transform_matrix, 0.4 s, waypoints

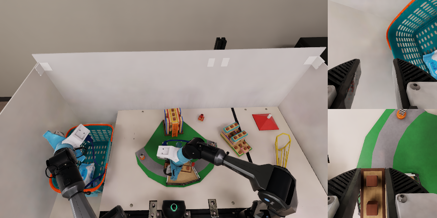R 208 61 119, 6 42 -91, 98 -20 -3, 31. L 267 476 282, 64 46 -61, -29 -60 -75, 43. Camera -80 70 905, 63 0 -78, -2 -100 -1
right matrix: 0.191 0.980 0.061 0.208 0.886 -0.199 0.419 0.061 0.423 -0.026 -0.906 0.119; gripper: 0.031
left matrix: 0.710 -0.288 0.643 0.267 -0.658 -0.599 0.458 0.476 0.253 -0.748 -0.614 0.282; gripper: 0.043

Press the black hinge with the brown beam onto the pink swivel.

right matrix: 0.458 0.851 0.259 0.243 0.738 -0.526 0.423 -0.098 0.496 -0.003 -0.868 0.147; gripper: 0.000
left matrix: 0.710 -0.287 0.643 0.267 -0.656 -0.601 0.457 0.476 0.255 -0.746 -0.615 0.282
